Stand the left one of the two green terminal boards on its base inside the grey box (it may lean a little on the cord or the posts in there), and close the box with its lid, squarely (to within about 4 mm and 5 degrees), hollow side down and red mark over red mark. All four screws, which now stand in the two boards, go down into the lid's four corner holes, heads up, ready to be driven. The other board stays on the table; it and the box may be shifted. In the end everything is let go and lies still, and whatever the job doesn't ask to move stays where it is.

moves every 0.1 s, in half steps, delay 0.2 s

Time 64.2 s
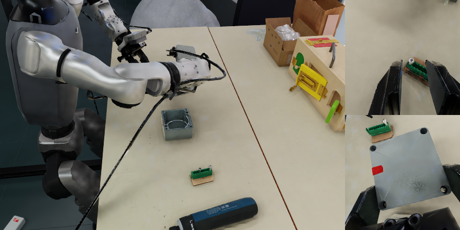C540 R499626434471570565592502539075e478581377 L481631463560558445433499426022e432567504

L506508494
L506508494
L509508493
L509510491
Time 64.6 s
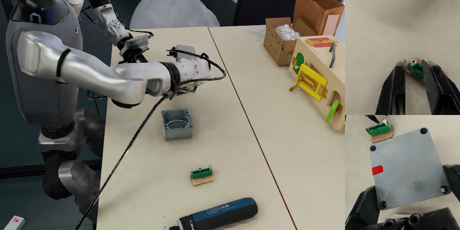C540 R499626434471570565592502539075e478581377 L482634462561558446434500425017e435570504

L509508493
L506504494
L504498496
L502496496
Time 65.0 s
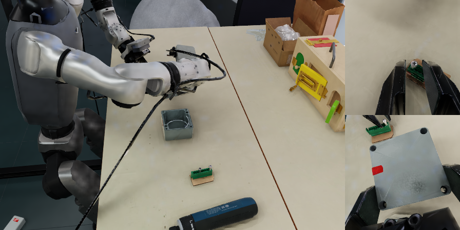C540 R499626434471570565592502539075e478581377 L483636461561558446434499425017e437571504

L502496496
L502496496
L502496496
L502498496
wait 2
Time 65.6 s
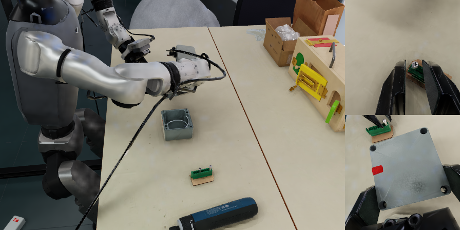C540 R499626434471570565592502539075e478581377 L483636461561558446434500425017e438571504

hold
hold
L500498500500502500489
L500498500500502500489
hold
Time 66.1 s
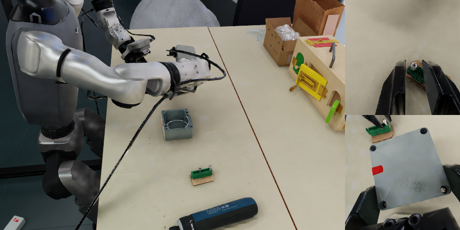C540 R499626434471570565592502539075e478581377 L483636461561558445434499425014e438571504

hold
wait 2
L500488502500500500506
L500476502
L500462496
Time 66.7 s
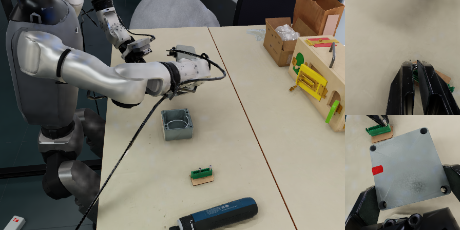C540 R499626434471570565592502539075e478581377 L483635461561557445433500426006e437571504

L501458492
L514442473500512502500
L526430456500524504500
L537424441500534504500
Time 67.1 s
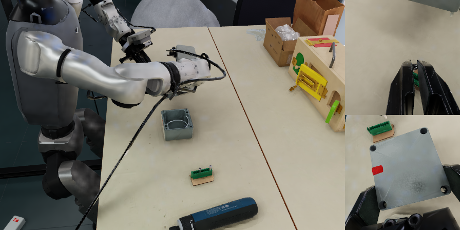C540 R499626434471570565592502539075e478581377 L485628461561557445433501426006e434567504

L541426439500536506500
L540450445500532506500
L537474457500522504500
L533488468500514502500
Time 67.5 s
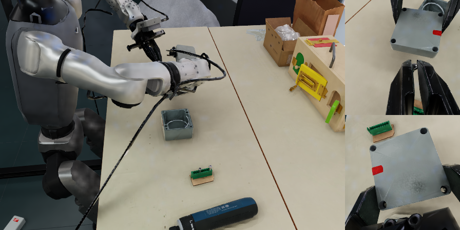C540 R499626434471570565592502539075e478581377 L491615450548557434419500441006e436564503

L530488474498510498500
L528488478498508498500
L523492482
L521494484
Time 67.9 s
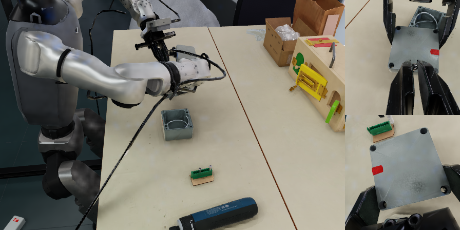C540 R499626434471570565592502539075e478581377 L496613445540558429413498450006e445564501

L517498485
L517498487498502496500
L517500487
L517498487
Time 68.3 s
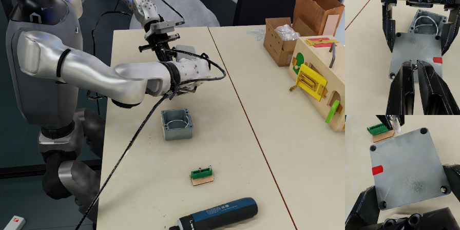C540 R499626434471570565592502539075e478581377 L498614442538558428412498452006e449565500

L513496491
L510494495
L506492494
L506492494
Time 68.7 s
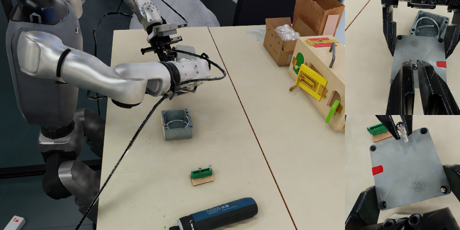C540 R499626434471570565592502539075e478581377 L500615441538558428412498452006e451565499

L506492494
L504492494
L504494496
L502496498
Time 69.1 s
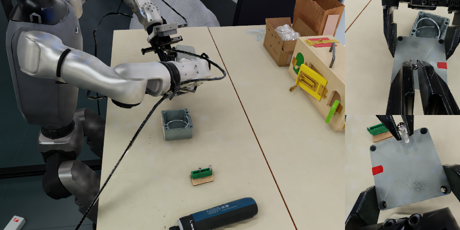C540 R499626434471570565592502539075e478581377 L500614440538558428412498453006e451565499

hold
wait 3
L507502513
L512506523
L510506523
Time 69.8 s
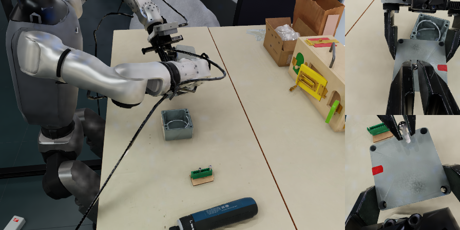C540 R499626434471570565592502539075e478581377 L501614440539557427412499452006e451565499

L510508523
L508510523
L508510523
L503510516
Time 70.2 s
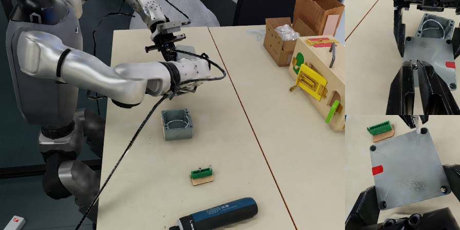C540 R499626434471570565592502539075e478581377 L503614443539556427412498452006e451566499

L501512510
L499514508
L498514504
L496514502
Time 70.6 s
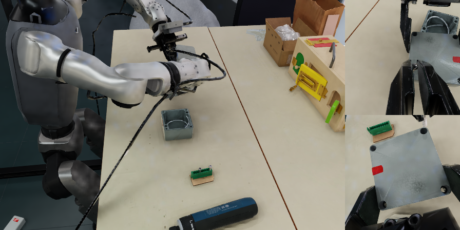C540 R499626434471570565592502539075e478581377 L504615445539556427413498452006e451567499

L498514502
L498514502
L498514502
L498512502
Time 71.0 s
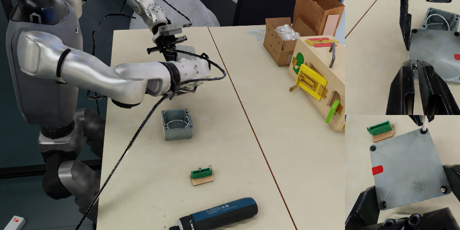C540 R499626434471570565592502539075e478581377 L504617445539556427412498452006e451567499

L498508502
L498506504
L498506504
L498506504
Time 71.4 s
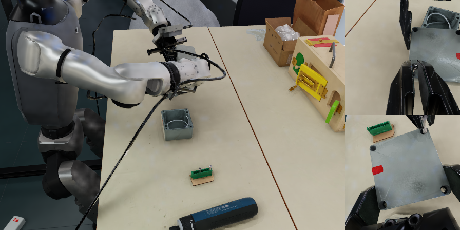C540 R499626434471570565592502539075e478581377 L504618445539556427412498452006e451568499

L498506504
L498504502
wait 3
L500504500
L500508500
L500510500
L500510500
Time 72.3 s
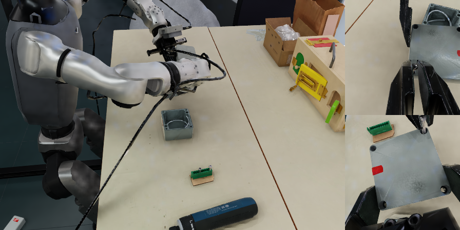C540 R499626434471570565592502539075e478581377 L503619446539557427412498452006e451568499

L500508500
L500508498
L500506498
L500504500
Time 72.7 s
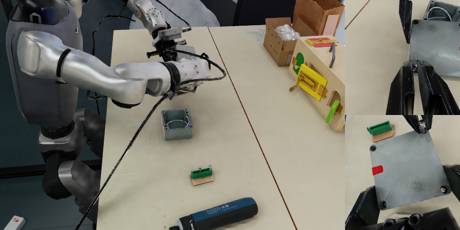C540 R499626434471570565592502539075e478581377 L503620446539557427412498452006e452569499

hold
hold
L500500500500500500514
L500500500500502500507
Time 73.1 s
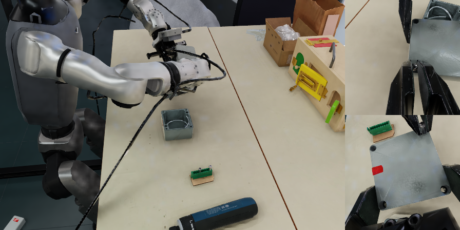C540 R499626434471570565592502539075e478581377 L503621446539557427412498452006e452569499

hold
hold
hold
hold
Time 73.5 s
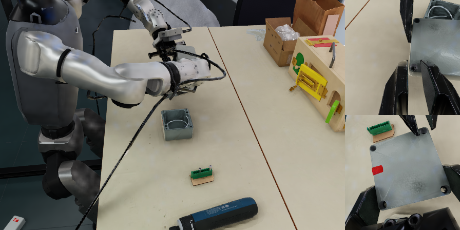C540 R499626434471570565592502539075e478581377 L503621446539557427412499452014e452569499

hold
L496484500500502500540
L494466504502502500540
L487470507506518498528
L481482507508532497509
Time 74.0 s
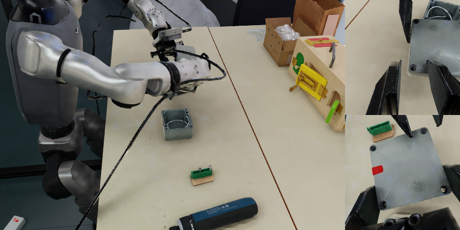C540 R499626434471570565592502539075e478581377 L503620446538557427412499453037e452569499

L479492510510542495500
L479492512513544491500
R501500488500504500490 L475494512513546491500
R500498474500508500490 L475496514513544491500
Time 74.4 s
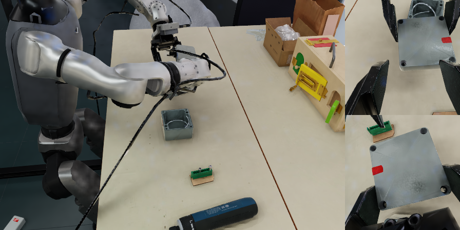C540 R499626434471570565592502539075e478581376 L499617447524560424404501471055e451567499

R498498450500514500490 L477498514511542493500
R495496433500520502490 L479498512511540493500
R492496447502516502490 L485498511508530495500
R490494449502516504490 L487500509508526495500
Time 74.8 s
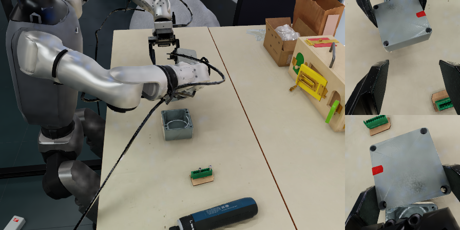C540 R500626427477572566595500532075e476579371 L494617450505565424400506498055e452567499

R493496441502518504490 L487500509506526494500
R498494428502524502490 L485500509506528494500
R495494429504522502490 L487500509508528495500
R495492429504522500490 L485504509508530495500
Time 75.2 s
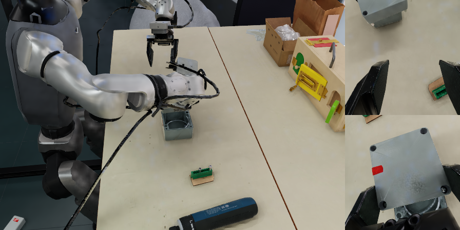C540 R500625415485572567598501520075e470577361 L491618451493568427402507517055e454567498

R497492430504522500490 L487504509508530495500e508514497
R498494428504522500490 L489502509506530494500e508514497
R498494428504522502490 L491500509506528494500
R498494428502522502490 L493498508507528492500
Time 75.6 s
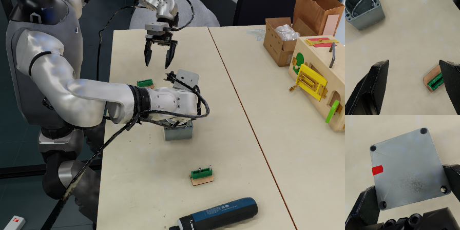C540 R500624401496572569600501505075e463574354 L487620453480572434407507535055e455569497

R502494424502524500490 L489506509507530492500
R502494422502524500490 L487508509509534493500
R501496436502520500490 L489506507506528494500
R502496452502516500490 L489508509508530495500
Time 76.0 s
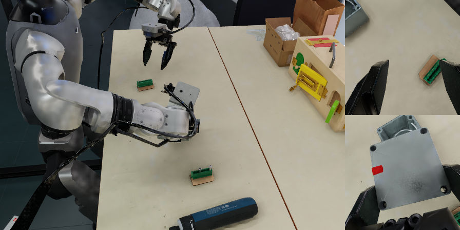C540 R500623388505572569600501492075e456572350 L484621454470576442416507553055e458570495

R499496460502514502490 L487510511508536495500
R500498472502510502490 L483516511510542495500
R499500482500506502490 L483516513511544493500
R499502492 L485518513511542493500
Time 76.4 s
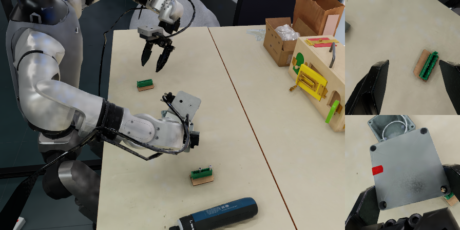C540 R500622380511572569599501483075e453571348 L481623456460579454429506570055e460572493

R496504494 L485516513511540493500
R496504494e494508496 L491510509506528496500e515488483
R496504494 L493508510506522496500e513484483
R500500496 L491510509506520498500
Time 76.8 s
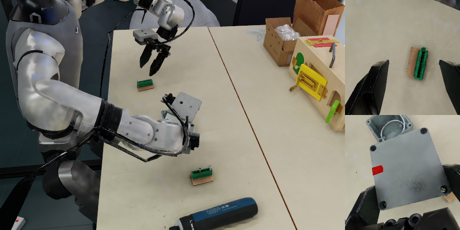C540 R500622379512572569598501482075e453571348 L478626458453583470450503587055e463573491

L487512507506522498500
R496504498 L493508508506518496500
R496506498 L493506508506518496500
R498504500 L494506506506522496500e511486485
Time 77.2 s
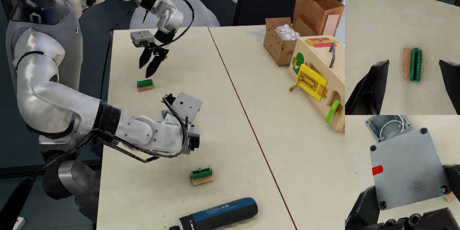C540 R500622379512572569598501481075e453572348 L476628459450584480463500593055e465572488

L496504504504516496500e511482483
L498502506502508498500
L500502506
hold
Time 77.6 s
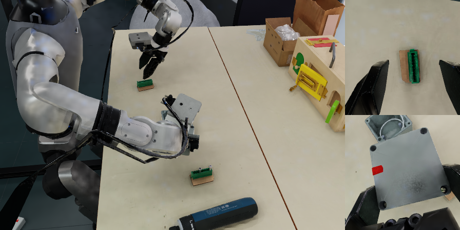C540 R500622378512572568598501481075e453572348 L475630460450586488474499596055e467570486

hold
hold
hold
hold
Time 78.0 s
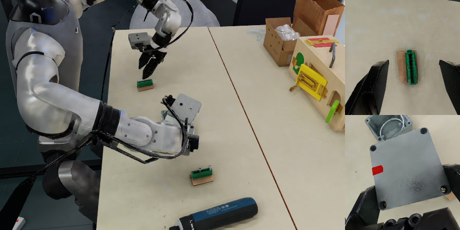C540 R500622378512572568598502481075e453572348 L475630460450586488474498597055e467570486

hold
hold
hold
L500514500500494500472
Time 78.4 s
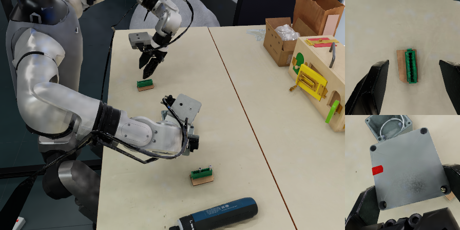C540 R500622378512572568598502481075e453572348 L475630460450586488474498597055e467570486

L502530500500490500472
L502542504502490500484
L502544502502492500500
L498538502
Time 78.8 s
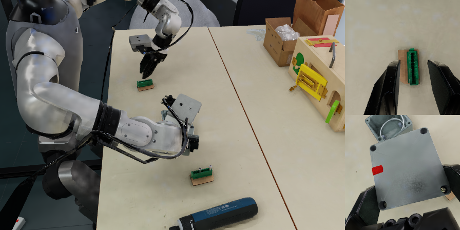C540 R500622378512572568598502481075e453572348 L475633460450586486470499595029e467571486

L496534502
L496520502
L498510502
L500504502
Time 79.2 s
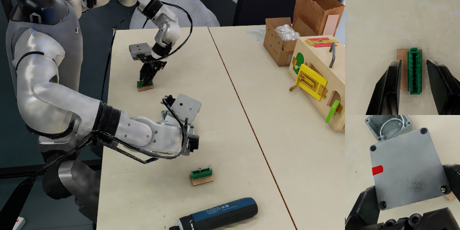C540 R500622378512572568598502481075e453572348 L475639460451586485467498595027e468575485

L498504502
L498504502500500500473
L496504502500500500473
L498502502500500500486
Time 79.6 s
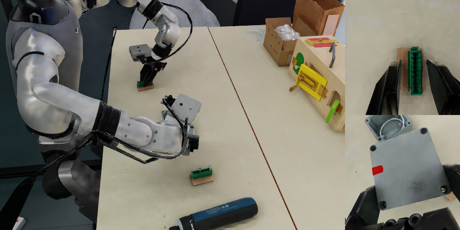C540 R500622378512572568598502481075e453572348 L475639460451586485467498594021e468576485

L498502502500500500487
L498502502500500500487
L500484500500498500490
L502466494500496500490
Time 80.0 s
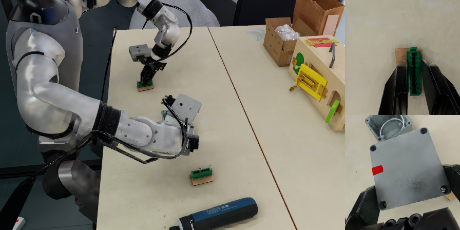C540 R500622378512572568598502481075e453572348 L475639460452586484468499595014e468575485

L512458477500480500490
L519458461500466502490
L522462454500456502490
L524462452498454502490
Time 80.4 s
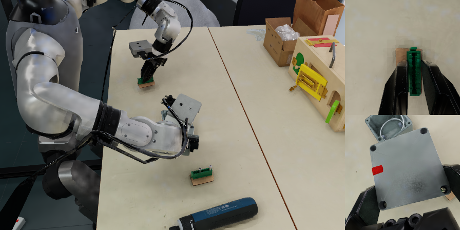C540 R500622378512572568598502481075e453572348 L476635458453586482461499592014e467572486

L526466448498452500490
L530468444498452500490
L530472444500452500490
L533478442500452502490
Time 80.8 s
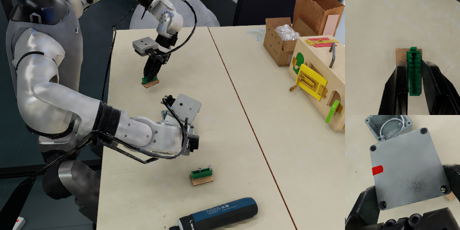C540 R500622378512572568598502481075e453572348 L480629450460586470438498578014e466567486

L531484442500454502490
L530486444498454500490
L530486444498454498490
L533488442498454498490
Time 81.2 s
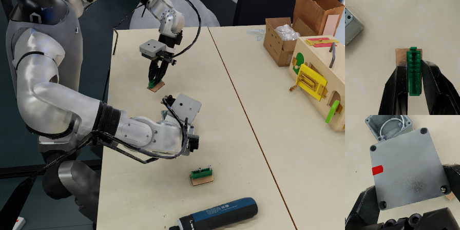C540 R500622378512572568598502481075e453572348 L486626441469587461418497557014e468564483

L533492442498454498490e512500479
L535492441498454498490e514504477
L535492439498454498490
L533492442498456500490
